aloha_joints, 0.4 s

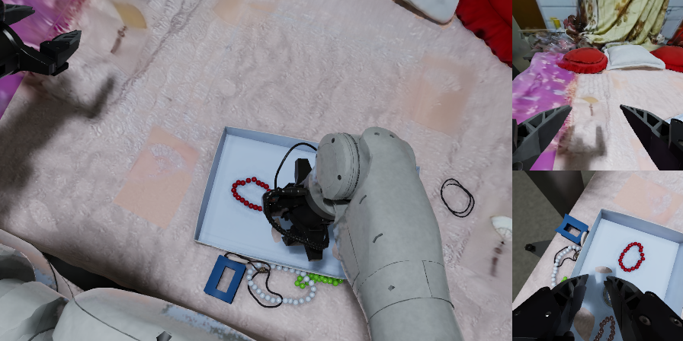R joints -83 -44 50 -90 -28 -6 70, 254 -212 82, -18 28 -94, 89 45 -4, 31. L joints 125 -80 -91 -123 -7 30 -3, 369 210 239, 82 -9 -56, -11 -99 0, 79. Camera 56 -235 942, 29 12 -95, 37 -93 0
[2.178, -1.389, -1.595, -2.144, -0.124, 0.531, -0.050, 1.00, -1.446, -0.775, 0.877, -1.566, -0.489, -0.112, 1.215, 0.39]

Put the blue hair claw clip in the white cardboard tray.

[2.178, -1.389, -1.595, -2.144, -0.124, 0.531, -0.050, 1.00, -1.294, -0.857, 0.715, -1.502, -0.546, -0.506, 1.372, 0.65]
